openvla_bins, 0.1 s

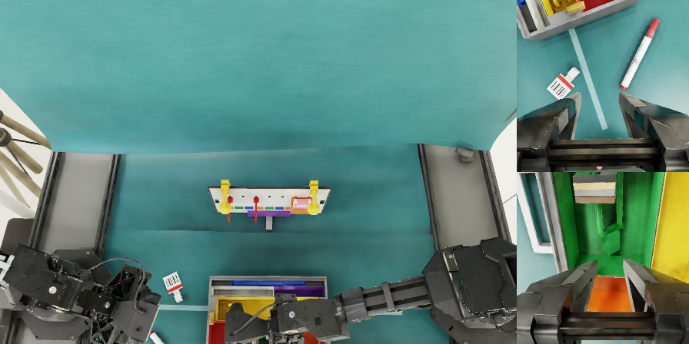R 58 361 904, 2 52 86, 3 -86 51, 25. L -222 282 830, 37 44 82, -32 89 -33, 37. Camera 1031, -2 -42 -91

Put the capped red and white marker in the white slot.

128 123 121 128 126 128 111 127 132 131 130 126 135 149
